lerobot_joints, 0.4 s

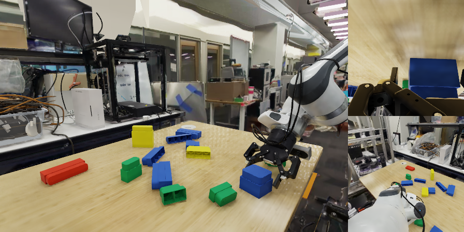R joints -81 67 44 -139 -23 159 -112, 388 22 21, 3 71 -70, -100 4 -1, 87. Camera 132 517 324, 78 -58 -21, -60 -80 -1
{"j1.pos": -80.7, "j2.pos": 66.7, "j3.pos": 43.6, "j4.pos": -138.9, "j5.pos": -22.9, "j6.pos": 159.5, "j7.pos": -111.8, "grip.pos": 99}

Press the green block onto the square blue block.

{"j1.pos": -83.5, "j2.pos": 50.2, "j3.pos": 52.1, "j4.pos": -141.5, "j5.pos": -23.0, "j6.pos": 147.9, "j7.pos": -105.2, "grip.pos": 100}
